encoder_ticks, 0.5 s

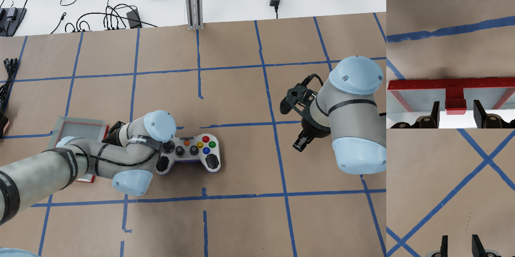R joints 85 -90 125 -125 -91 -51, 435 -282 122, 0 0 -100, 71 -70 0, 30. L joints -106 -113 -122 -41 136 -279, 468 301 62, 12 70 -70, -99 17 1, 42. Camera 171 -12 823, 42 4 -91, -3 -100 -6
3013,1024,3470,622,1015,1466,30,843,762,658,1582,3593,-1130,42

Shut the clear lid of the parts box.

3013,1024,3470,622,1015,1466,30,833,804,674,1517,3591,-1144,42
